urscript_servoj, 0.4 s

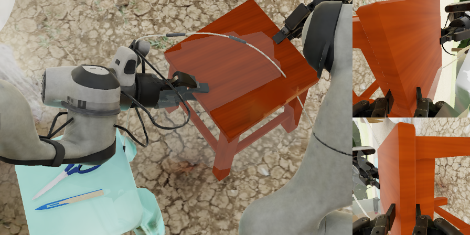R joints -32 42 -10 -88 37 72 -67, 460 -413 344, -21 86 -46, 12 -44 -89, 35. L joints 37 40 -67 -135 -66 150 51, 403 -188 338, -15 -89 -42, -9 -41 91, 37. Camera -53 36 1432, 35 -13 -93, -35 -94 0
servoj([-0.5612, 0.7304, -0.1827, -1.5433, 0.6431, 1.2641, -1.1638]) # right
rq_move(155) # right
servoj([0.6488, 0.6916, -1.1738, -2.3480, -1.1554, 2.6151, 0.8837]) # left
rq_move(147) # left

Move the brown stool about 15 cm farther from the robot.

servoj([-0.5826, 0.7530, -0.1782, -1.4729, 0.6289, 1.1838, -1.1395]) # right
rq_move(255) # right
servoj([0.6263, 0.6668, -1.1949, -2.3422, -1.1746, 2.6304, 0.8417]) # left
rq_move(255) # left
